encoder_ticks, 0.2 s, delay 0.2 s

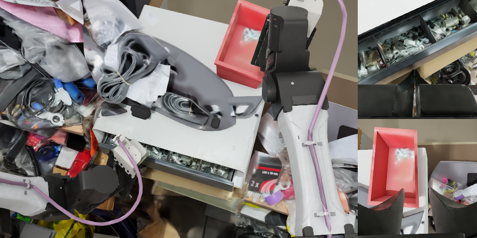R joints 21 102 106 -38 12 16, 474 -155 1438, 83 9 -55, 4 -99 -10, 40. L joints -60 83 20 34 -28 -15, 232 56 1204, 80 -43 -42, -47 -88 1, 0. Camera -65 -126 2197, 40 13 -91, 30 -95 0
2292,3213,3248,1619,2188,2225,40,1365,2987,2278,2431,1724,1875,0

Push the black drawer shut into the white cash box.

2292,3213,3248,1619,2188,2225,40,1341,2967,2281,2414,1683,1862,40
